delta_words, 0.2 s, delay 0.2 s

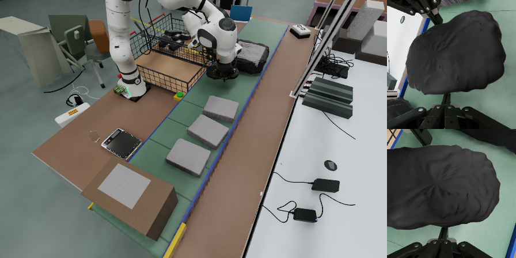R 170 649 844, 16 96 25, 98 -14 -10, 0. L 156 646 997, 47 77 -43, -83 55 7, 0. Camera 872, -1 80 60, 100 1 0

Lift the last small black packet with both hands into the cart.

R left 6 up 3 away 15 tipaway 1 L left 4 up 4 near 1 tipnear 1 cw 1 close 1
